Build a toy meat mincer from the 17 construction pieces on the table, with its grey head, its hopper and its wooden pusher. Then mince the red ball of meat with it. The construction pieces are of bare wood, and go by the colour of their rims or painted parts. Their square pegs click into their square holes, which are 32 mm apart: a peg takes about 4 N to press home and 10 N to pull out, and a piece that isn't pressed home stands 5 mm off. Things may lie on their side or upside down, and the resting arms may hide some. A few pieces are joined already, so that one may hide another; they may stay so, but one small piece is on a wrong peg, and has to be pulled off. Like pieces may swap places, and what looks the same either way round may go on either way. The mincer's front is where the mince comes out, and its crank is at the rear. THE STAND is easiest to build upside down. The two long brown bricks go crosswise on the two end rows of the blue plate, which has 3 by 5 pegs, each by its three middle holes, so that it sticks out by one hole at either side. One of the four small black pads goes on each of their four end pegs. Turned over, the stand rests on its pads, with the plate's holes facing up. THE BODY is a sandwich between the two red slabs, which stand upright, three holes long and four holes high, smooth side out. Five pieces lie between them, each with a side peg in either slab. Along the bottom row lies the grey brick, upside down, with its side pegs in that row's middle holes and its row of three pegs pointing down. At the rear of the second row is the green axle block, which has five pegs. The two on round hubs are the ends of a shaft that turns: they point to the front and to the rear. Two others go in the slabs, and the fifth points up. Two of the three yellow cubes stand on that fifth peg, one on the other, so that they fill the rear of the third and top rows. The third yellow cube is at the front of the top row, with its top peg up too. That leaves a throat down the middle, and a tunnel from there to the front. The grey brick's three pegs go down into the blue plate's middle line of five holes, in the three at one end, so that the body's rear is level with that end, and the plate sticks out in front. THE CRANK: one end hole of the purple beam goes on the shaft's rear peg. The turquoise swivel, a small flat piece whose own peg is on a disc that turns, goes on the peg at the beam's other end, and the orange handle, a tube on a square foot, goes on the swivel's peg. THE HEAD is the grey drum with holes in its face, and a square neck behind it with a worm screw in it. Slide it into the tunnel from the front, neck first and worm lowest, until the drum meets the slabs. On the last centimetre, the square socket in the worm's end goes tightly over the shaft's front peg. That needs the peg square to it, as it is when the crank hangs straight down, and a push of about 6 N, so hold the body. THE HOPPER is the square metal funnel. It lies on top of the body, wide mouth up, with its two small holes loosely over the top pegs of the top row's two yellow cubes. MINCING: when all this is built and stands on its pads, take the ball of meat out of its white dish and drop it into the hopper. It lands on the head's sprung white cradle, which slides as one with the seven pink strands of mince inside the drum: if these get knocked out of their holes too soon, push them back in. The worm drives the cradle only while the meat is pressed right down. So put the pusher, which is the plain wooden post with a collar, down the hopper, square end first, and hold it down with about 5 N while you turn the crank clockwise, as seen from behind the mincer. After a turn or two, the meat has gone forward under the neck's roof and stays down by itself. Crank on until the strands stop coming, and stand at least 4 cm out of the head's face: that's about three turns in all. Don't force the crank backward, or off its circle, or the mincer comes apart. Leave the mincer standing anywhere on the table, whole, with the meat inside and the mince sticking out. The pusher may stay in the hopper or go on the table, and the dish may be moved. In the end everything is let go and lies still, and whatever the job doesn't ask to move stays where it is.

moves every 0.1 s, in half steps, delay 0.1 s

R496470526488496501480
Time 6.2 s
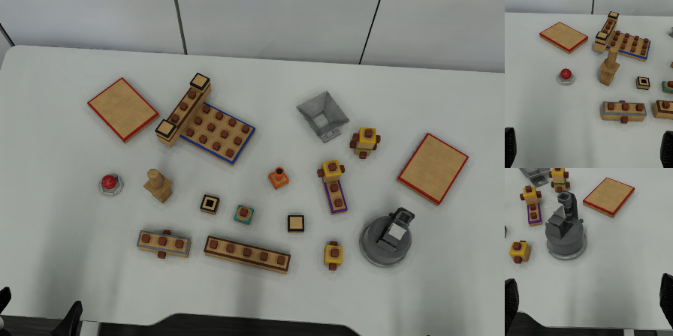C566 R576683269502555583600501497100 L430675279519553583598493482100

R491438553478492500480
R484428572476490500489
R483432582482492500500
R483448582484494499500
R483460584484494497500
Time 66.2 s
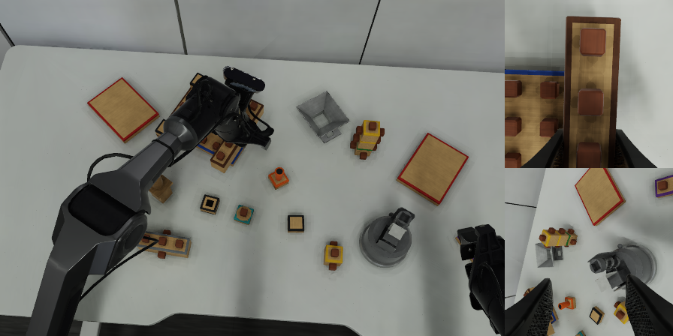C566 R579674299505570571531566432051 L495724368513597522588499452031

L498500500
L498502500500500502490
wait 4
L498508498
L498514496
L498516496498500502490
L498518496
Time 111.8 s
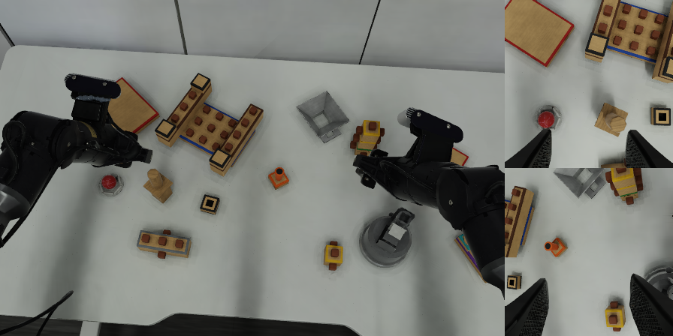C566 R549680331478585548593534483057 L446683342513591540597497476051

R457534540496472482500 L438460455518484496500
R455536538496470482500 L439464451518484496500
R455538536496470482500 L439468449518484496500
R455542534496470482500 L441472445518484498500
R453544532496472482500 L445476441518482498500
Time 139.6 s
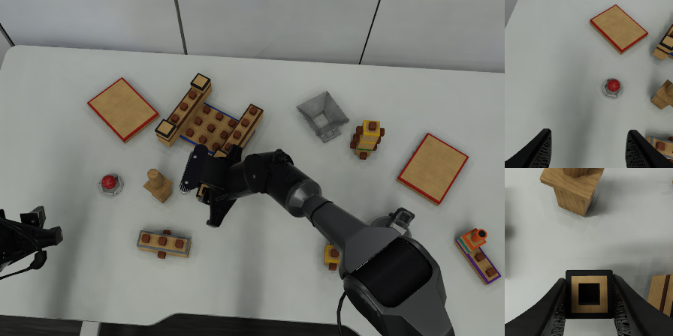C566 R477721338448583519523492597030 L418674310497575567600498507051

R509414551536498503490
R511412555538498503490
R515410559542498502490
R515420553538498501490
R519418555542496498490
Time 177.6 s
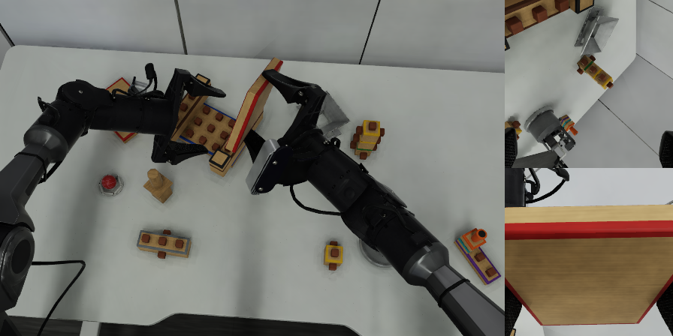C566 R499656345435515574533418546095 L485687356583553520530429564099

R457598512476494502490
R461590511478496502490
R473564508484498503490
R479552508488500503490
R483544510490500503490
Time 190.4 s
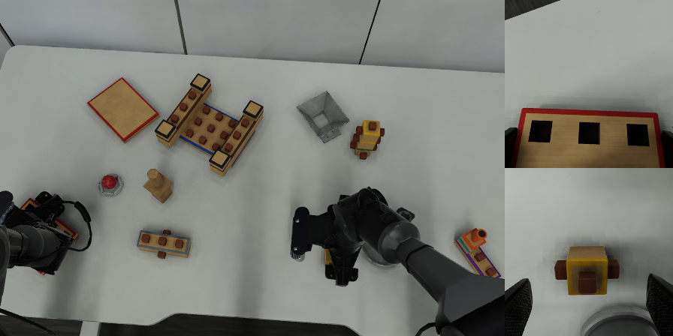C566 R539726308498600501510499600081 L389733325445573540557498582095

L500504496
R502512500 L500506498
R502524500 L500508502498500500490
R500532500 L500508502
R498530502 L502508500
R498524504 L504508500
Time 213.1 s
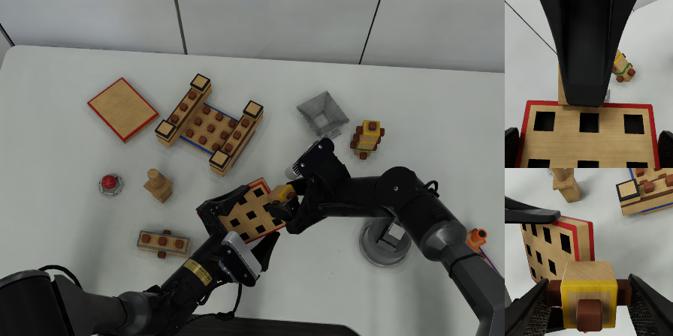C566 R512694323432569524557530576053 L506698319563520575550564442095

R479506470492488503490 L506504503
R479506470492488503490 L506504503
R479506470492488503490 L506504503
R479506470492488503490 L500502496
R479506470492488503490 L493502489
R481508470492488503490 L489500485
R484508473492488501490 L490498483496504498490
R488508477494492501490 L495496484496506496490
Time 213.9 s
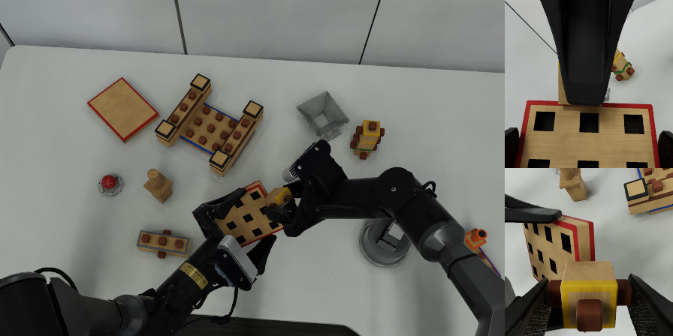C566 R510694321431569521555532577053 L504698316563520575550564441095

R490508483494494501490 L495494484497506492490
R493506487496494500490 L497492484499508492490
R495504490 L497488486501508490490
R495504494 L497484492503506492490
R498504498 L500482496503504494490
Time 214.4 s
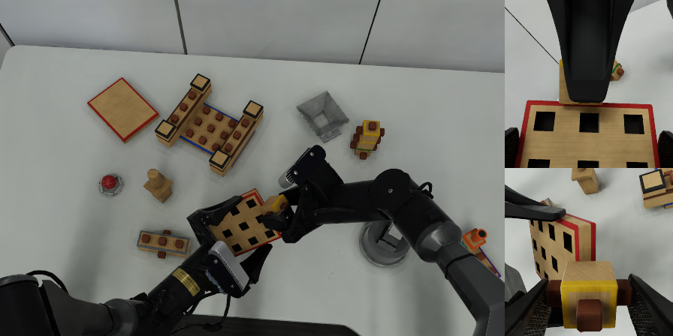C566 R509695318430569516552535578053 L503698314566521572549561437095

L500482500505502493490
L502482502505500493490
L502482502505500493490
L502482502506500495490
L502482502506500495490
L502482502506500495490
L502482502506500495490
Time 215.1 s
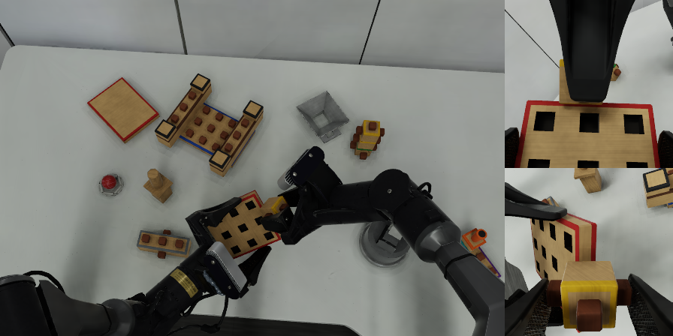C566 R508695318430569516552535578053 L502699313567521571549560436095

L502484504505500493490
L515480509505500493490
L527476516507498493490
L536474521508498495490
L542472520507498493490
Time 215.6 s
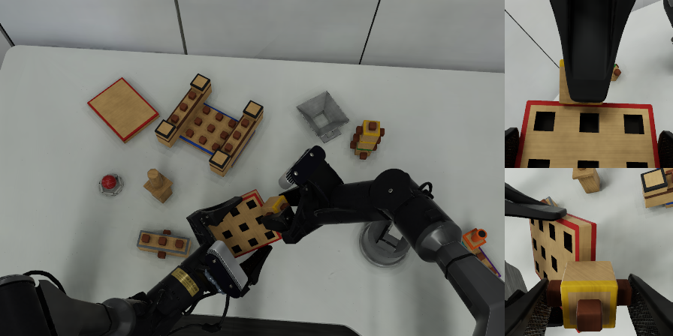C566 R510695319430569517553534578053 L503699314566522572549560437095

R492500495 L542472516505500493490
R489500489 L537472511505502493490
R487500485496494502490 L539472507503504492490
R482502481496494502490 L541470506503504492490
R482502481496494502490 L545470508503504492490
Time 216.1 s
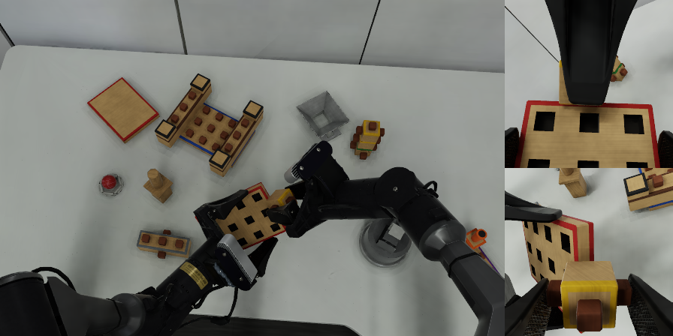C566 R511695322431569521556532577053 L505698317565521573549562439095

R480502478494492503490 L547470506501504492490
R478502474494490503490 L549470506501506492490
R475504470492488503490 L546472500499506490490
R473504468492488503490 L542474498499508490490
R471504464490488503490 L540474494499508490490
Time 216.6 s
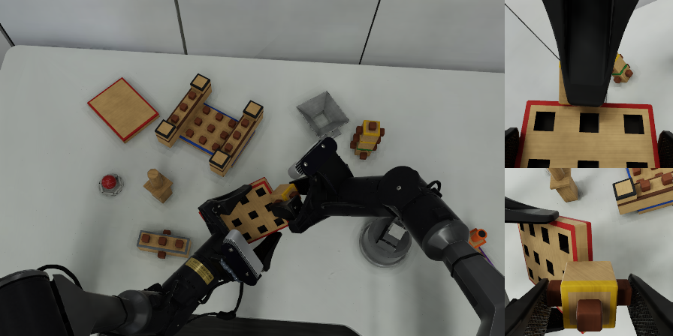C566 R513695324432569524558530576053 L507698319563521575550563440095

R471506464490486503490 L540474494499508490490
R471506464490486503490 L540474494499508492490
R469506463490486503490 L540474494499508490490
R469506463490486503490 L539474492499508492490
R471506462490486503490 L539474492499508490490
R471506464490486503490 L539474492499508490490
R469506463490486503490 L539474492499508490490
R469506463490486503490 L539474492499508490490
R469506463490486503490 L539474492499508490490
R469506463490486503490 L539474492499508490490
R469506463490486503490 L539474492499508490490
R469506463490486503490 L539474492499508490490
R469506463490486503490 L539474492499508490490
R469506463490486503490 L539474492499508490490
R469506463490486503490 L539474492499508490490
R469506463490486503490 L539474492499508490490
R469506463490486503490 L528484496497506494490
R469506463490486503490 L518492496498504496490
R469506463490486503490 L508502497496502500490
R469506463490486503490 L498510500496500502490
R471506462490486503490 L500508500
R473506464490486503490 L504508502
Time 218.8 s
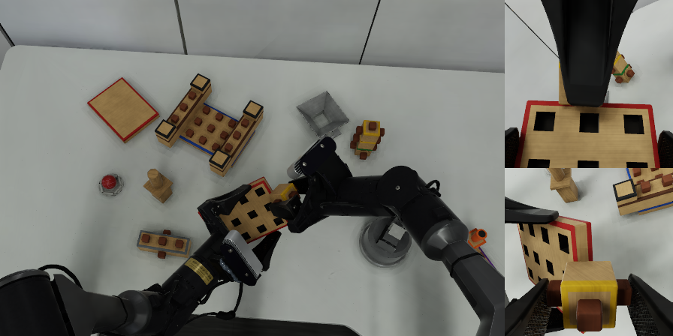C566 R512694324432569524558530576053 L506698319563520575550563441095

R475506466490488503490 L506508501
R475506466490488503490 L506506501
R475506466490488503490 L506506501
R475506466490486503490 L497506494
R475506466492486503490 L493504487
R477506466492488503490 L488502483
R479506472492488503490 L490500483496502498490
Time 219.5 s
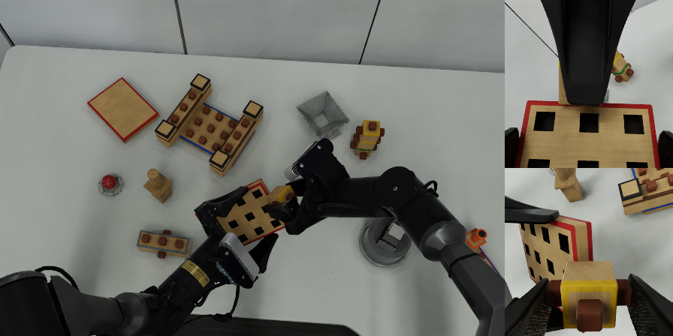C566 R511694322431569523557531576053 L505698318563520575550564441095

R484508475492490503490 L493500485496504496490
R488508479494492501490 L495498484497506494490
R491508485496494500490 L495496484499508492490
R493508487496494500490 L495492486501508492490
R493506491 L497490490503504494490
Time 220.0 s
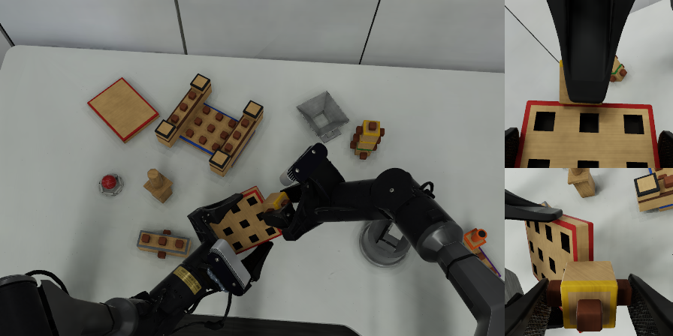C566 R509695319430569518553534577053 L503698314566520572549561438095

R495502494 L500488496503502494490
R496502498 L500486500505500493490
R496502498 L500486500505500493490
L500486500505500493490
L500486500506500495490
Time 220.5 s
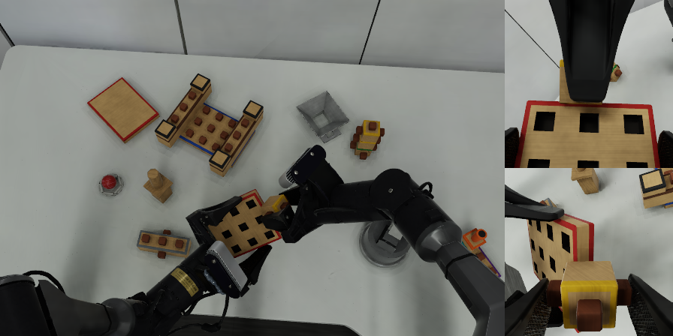C566 R509695318430569517553535578053 L503698313567521571549560436095

L500484502508500495490
L500484502506500495490
L500484502505500493490
L500484502505500493490
L515480509506500495490
L528476518508498495490
L525478516506498495490
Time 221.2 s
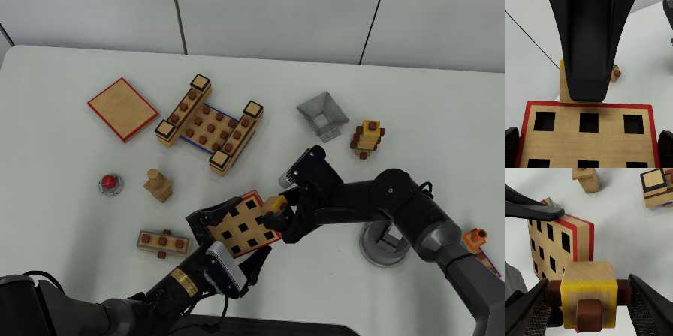C566 R509695318430569516553535578053 L503698313567521571549560436095

R496500498 L534476519506500495490
R491500493 L538474519505500493490
R489500491 L542472518505500493490
R485500487 L537472515503502494490
R482498483496494502490 L537470511503502494490
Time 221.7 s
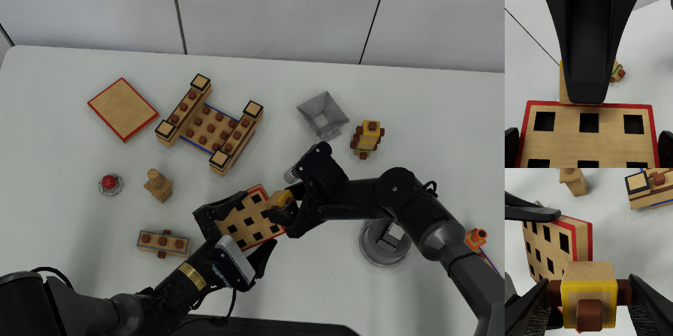C566 R511695321431570520556533576054 L505699316566521572549561438095

R480498480496492502490 L539470511503504492490
R478500478496492502490 L543470510503504492490
R478500476494490503490 L545468510501504492490
R475500472494490505490 L547468510501504492490
R471500468492488505490 L545468506499506492490
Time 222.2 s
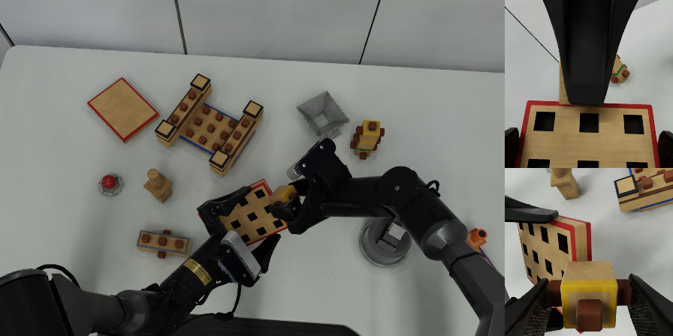C566 R513695324433570524558530576054 L507698319564521574549562439095

R469502465492486505490 L542470502499506492490
R467502463490486505490 L540472498497508492490
R466502461490486505490 L540472496497508492490
R466502461490486505490 L540472496497508490490
R466504461490486505490 L540472496497508490490
R466504461490486505490 L540472496497508490490
R466504461490486505490 L540472496497508490490
R466504461488486505490 L540472496497508490490
R466504461488486505490 L538472497497508490490
R466502461490486505490 L538472497497508490490
R466502459490486505490 L538472497497508490490
R466504461488486505490 L540472496497508490490
R466504461488486505490 L540472496497508490490
R466502459490486505490 L538472497497508492490
R466504459490486505490 L538472497497508490490
R466504461488486505490 L538474497497508492490
R466504459488486505490 L538474497497508492490
R466504459488486505490 L538474497497508492490
R466504459488486505490 L538474497497508492490
R466504459488486505490 L528482498497506494490
R466504459488486505490 L518492498498504496490
R466504459488486505490 L508500499496502500490
R466504459488486505490 L498506500496500502490
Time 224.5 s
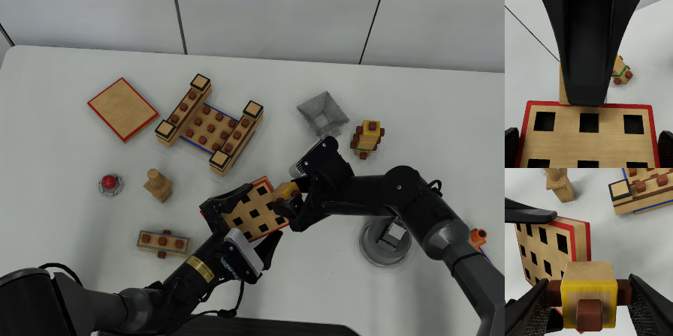C566 R513695324433570525559529576054 L507698319564520574550563440095

R466504461490486505490 L500506500
R468504461490486505490 L504506502
R473504462490486505490 L506506501
R473504462490486503490 L506506503
R473504462490486503490 L506506503
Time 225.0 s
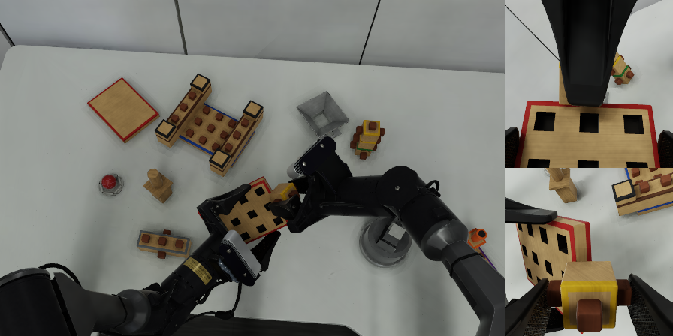C566 R512695324432569525558530576054 L506698319564519574550564441095

R473504462490486505490 L499504494
R473504462490486505490 L493502487
R473506464490486503490 L491502485
R477506468492488503490 L492500483496502498490
R482506474492490503490 L495500484496504496490
R486506477492490501490 L495496484497504494490
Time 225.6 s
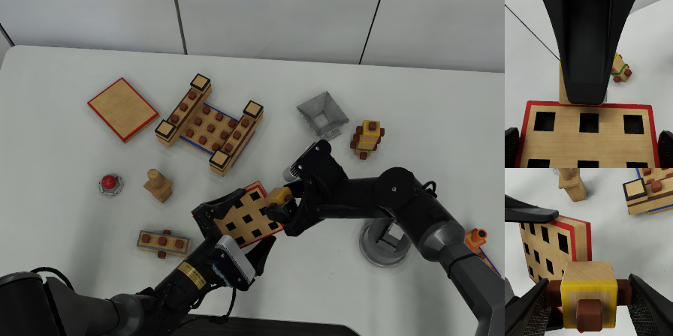C566 R510694322431569522556532577054 L504698316565520574549563440095

R488506481494492501490 L495492484499504494490
R491504485496494502490 L495490484501506492490
R491502489 L495488488501504492490
R493504491 L497486494503502494490
R494502497 L498482502505500493490
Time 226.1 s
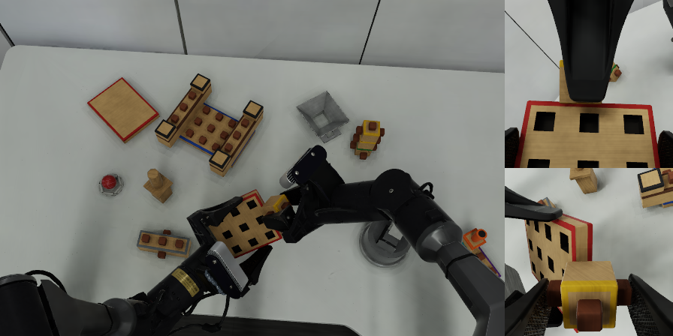C566 R509696318430569517552534578054 L503699313567521571548560436095

R496500498 L500482504505500493490
R496500498 L500482504505498493490
R496500498 L500482504505498493490
R496498498 L500482504505498493490
R496498498 L500482504505498493490
R496500498 L500482504505498493490
R496500498 L500482504505498493490
R496500498 L500482504505498493490
R496500498 L515478511507498493490
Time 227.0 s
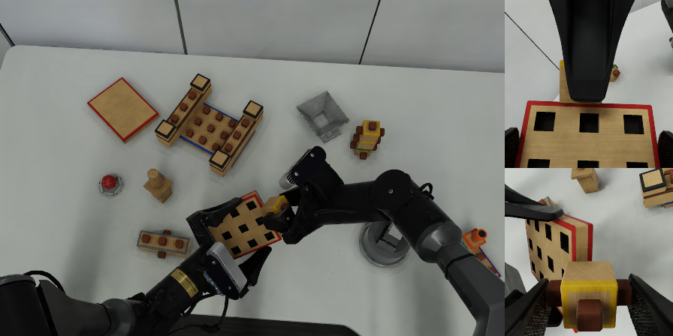C566 R509696318430569517552534578054 L503699313568521571548560436095

R496500498 L528476518507498493490
R496500498 L536474523507498493490
R493500495 L540472523507500493490
R487500489 L542472518505502493490
R485500485496494502490 L537472513505502492490
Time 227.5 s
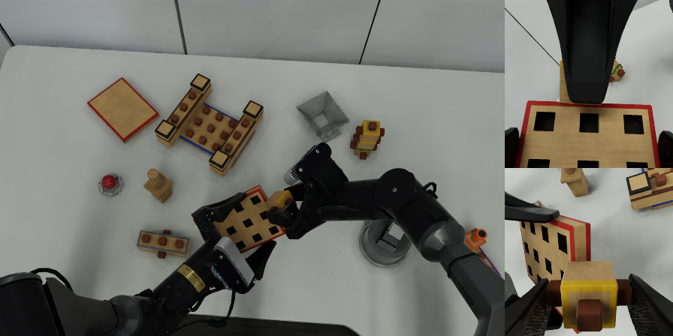C566 R511696321431569521555532577054 L505699316566521572549561438095

R480500480494492503490 L537472511503504492490
R478500476494492503490 L541472508503504492490
R476500474494490503490 L543472508503504492490
R473500470492490503490 L545470508503506492490
R471500466492488503490 L547468506503506490490
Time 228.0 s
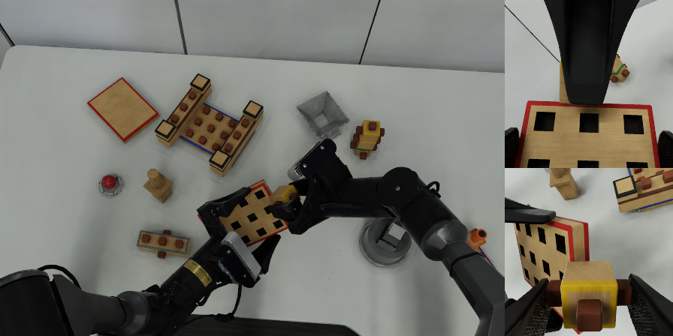C566 R513696324432570524558530576054 L506699318564521574550562439095

R469500463490486505490 L547470504501508490490
R466500461490486505490 L542470500501508490490
R464500457488484505490 L540470496501508492490
R462500455488484505490 L538470497501508492490
R462500455488484505490 L538472495501508492490
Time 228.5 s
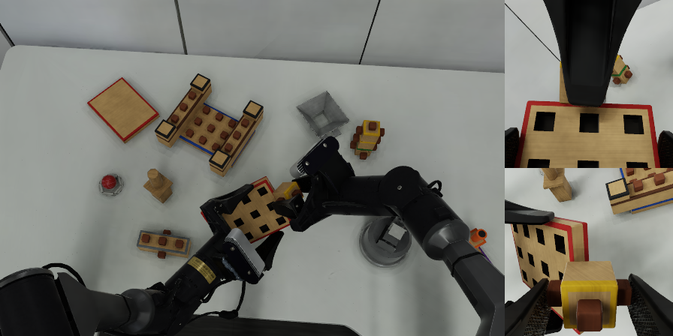C566 R514695325433570526559528576054 L507698319563520575551562440095

R462502455488484505490 L538472495501510492490
R462502455488484505490 L538472495501510492490
R464502455488484505490 L538472495501510492490
R462502453488484505490 L538472495501510492490
R462502455488484505490 L538472495501510492490
R462502455488484505490 L538472495501510492490
R462502453488484505490 L538472495501510492490
R464502453486484505490 L538472495501510492490
R464502455488484505490 L538472495501510492490
R462502455488484505490 L538472495501510492490
R462502455488484505490 L538472495501510492490
R464502453488484505490 L538472495501510492490
R462502453488484505490 L538472495501510492490
R462502455488484505490 L538472495501510492490
R464502455488484505490 L538472495501510492490
R462502453488484505490 L528482496499506494490
R462502453488484505490 L518492496498504496490
R464502455488484505490 L508500499498502500490
R464502453488484505490 L498508500496500502490
R464502455488484505490 L500506500
R466502455488484505490 L504506500
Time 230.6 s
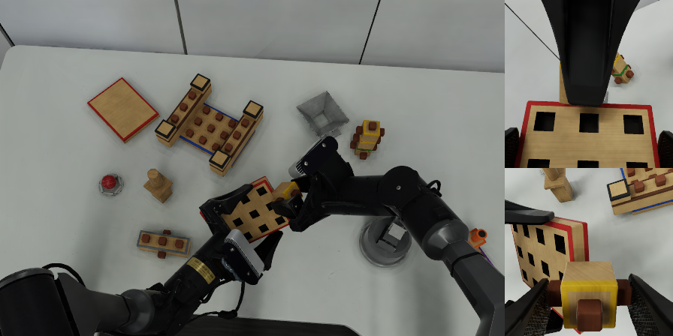C566 R513695325433570526559528576054 L507698319563520575550563441095

R468502457488486505490 L506506501
R468502459488486505490 L506506501
R468502459488486505490 L506506501
R468502459488486505490 L497504492
R468502459488486505490 L491502485
R470502458488486505490 L488502483
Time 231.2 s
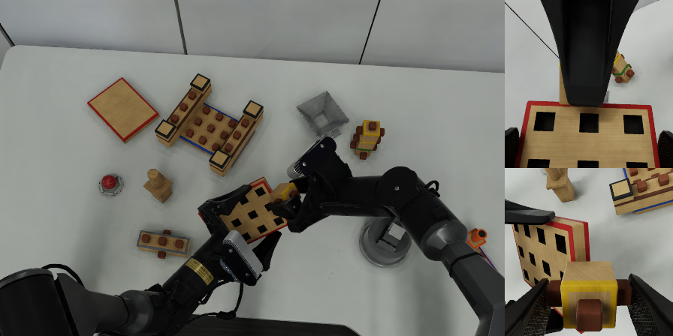C566 R512695324433570525558529576054 L506698319563520575550563441095

R475502464490486505490 L490498483496504498490
R479504470492488505490 L493498485498506496490
R484504473492490503490 L493496485499506494490
R486504477494492503490 L493492485499506494490
R488504483496494502490 L493488487501508494490
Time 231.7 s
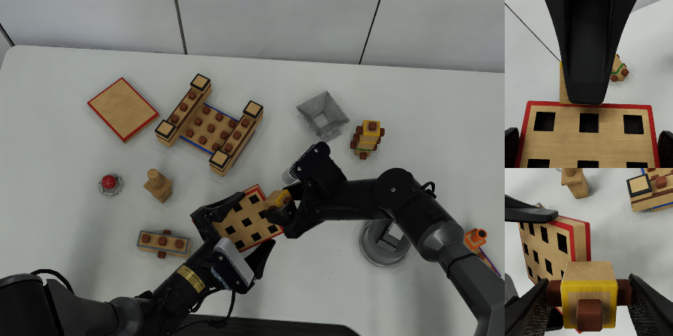C566 R510695320431569520555533577054 L504698315565520573550561439095

R491504487496494500490 L493488489503506494490
R491502491 L495488494505504493490
R493500495498498502490 L498486498505502493490
R494500497 L500484500506502495490
R494500497 L500484502508502495490
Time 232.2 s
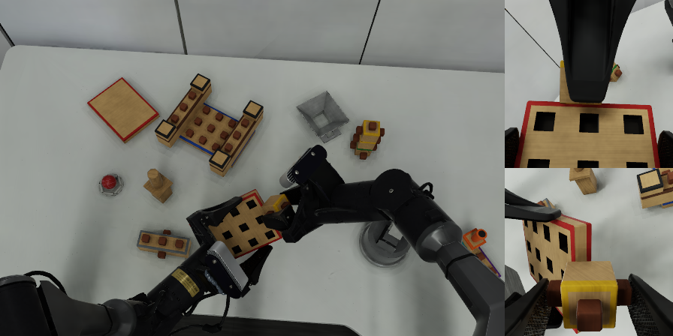C566 R509695319430569517553534577054 L503698313567521571549560437095

R494500497 L498486502508502495490
R494500499 L500484502508500495490
R494498499 L500484502508500495490
R494498499 L500484502508500495490
R494498499 L500484502505500493490
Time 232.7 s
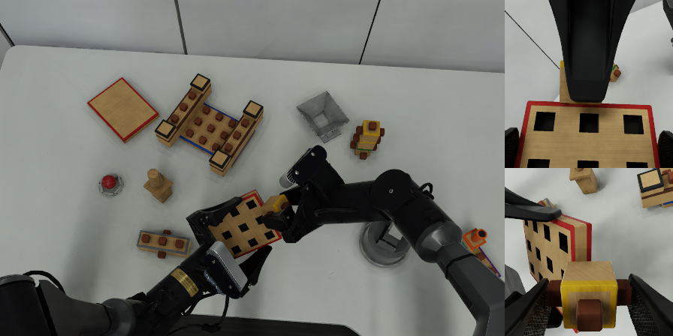C566 R509695319430569517553535577054 L503698313567521571548560436095

R494498499 L500484502505500493490
R494498499 L513480511507500493490
R494498499 L528476518507500493490
R494498499 L526476518507500493490
R494498497 L534474519505500493490
R489498491 L538472519505500493490
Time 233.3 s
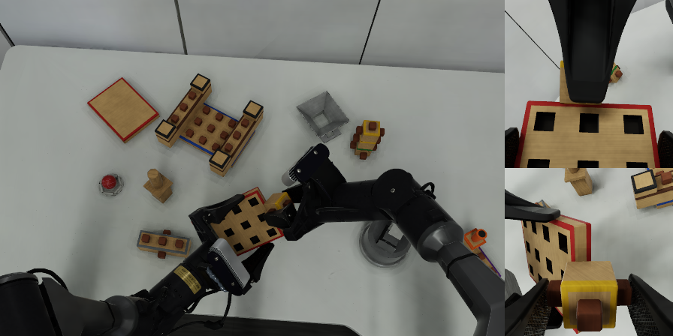C566 R510696320430569519555534577054 L504698315567521571549560437095

R487498489498494502490 L542472518505500493490
R483498485498494502490 L537474513505502493490
R480498480496492502490 L537472511503504494490
R476498476496490502490 L539470509503504492490
R476498474494490505490 L543470510503504492490
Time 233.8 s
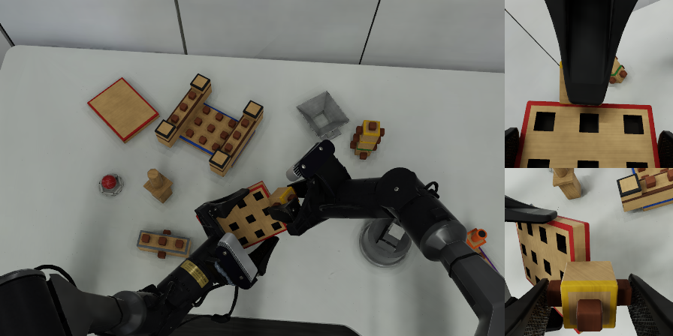C566 R512696323432569523558531576054 L506699317566521573549562438095

R473498472494488505490 L545468510503504492490
R471498468492486505490 L547468510501506492490
R467498465492486505490 L545468506501506492490
R464498461492486505490 L542470502499506492490
R464500457490484505490 L540472498499508492490
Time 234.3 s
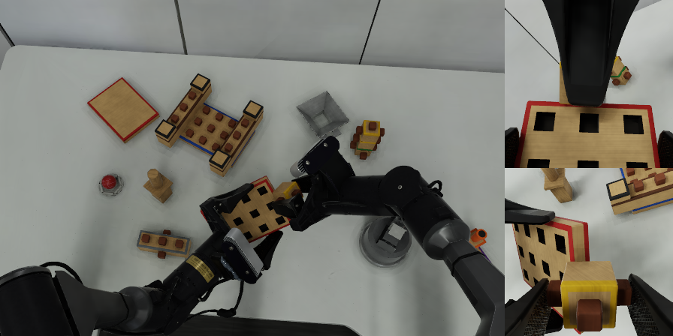C566 R514695325433569526559529575054 L507698319565520574549563440095

R462500457490484505490 L540472496499508492490
R462502455488484505490 L538474495499508492490
R462502455488484505490 L538474495499508492490
R462502455488484505490 L538474495499508492490
R462502455488482505490 L540472494499508492490
R462502455488482505490 L538472497499508490490
R462502455490482505490 L538474495497508490490
R462502455488484505490 L538474495497508490490
R462502455488484505490 L538474495497508490490
R462502455488484505490 L538474495497508492490
R462502455488482505490 L538474495497508492490
R462502455488482505490 L538474495497508492490
R462502455488484505490 L538474495497508492490
R462502453488484505490 L538474495497508492490
R462502455488482505490 L538474495497508492490
R462502455488482505490 L538474495497508492490
R462502453488484505490 L538474495497508492490
R462502453488484505490 L528484496497506494490
R462502453488484505490 L518492498498504496490
R462502453488484505490 L508500499496500500490
R462502455488484505490 L498508500496498502490
R464502455488484505490 L500506500
R466502457488484505490 L504504502
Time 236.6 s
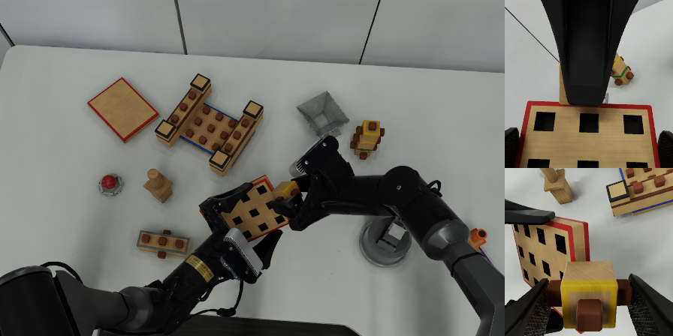C566 R513695325433569526560529575054 L507698319564519574549564441095

R468502457490484505490 L506504503
R468502459490484505490 L506506503
R468504459490484505490 L506506503
R468504459490484505490 L497504492
R468504459490484505490 L489502485
R470504458490484505490 L489502485
R475504462490484503490 L490500483496502498490
